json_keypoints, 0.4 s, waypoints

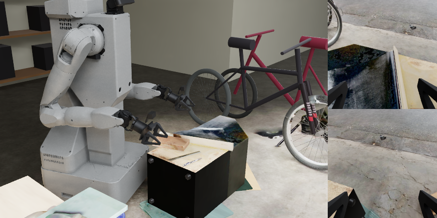R 451 -254 214, 94 -2 -35, -2 -100 -1, 89. L 444 248 204, 93 -2 -36, -1 -100 1, 89. Camera 984 -1645 908, -33 88 -34, 94 35 0
{"right": {"points": [338.8, -251.8, 256.5, 452.4, -199.7, 214.6, 449.9, -308.5, 213.8]}, "left": {"points": [331.9, 249.9, 246.9, 443.1, 193.3, 204.6, 444.6, 302.4, 203.1]}}

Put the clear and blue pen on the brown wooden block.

{"right": {"points": [353.5, -241.0, 251.4, 455.7, -177.4, 200.8, 467.8, -279.8, 201.5]}, "left": {"points": [353.4, 255.4, 249.6, 450.5, 184.8, 195.1, 471.7, 291.5, 204.0]}}
